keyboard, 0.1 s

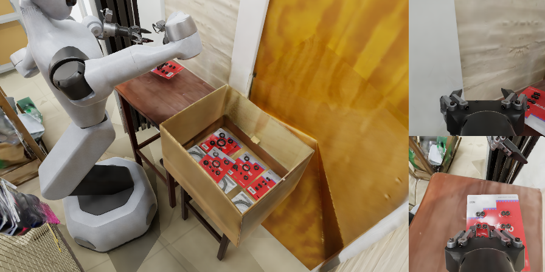R -192 767 1132, -36 90 24, 56 1 83, 25. L -251 696 1313, 93 27 24, 25 1 -97, 90. Camera 846, 4 75 66, 100 -5 0

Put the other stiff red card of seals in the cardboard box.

R> d10 r20 s17 x24
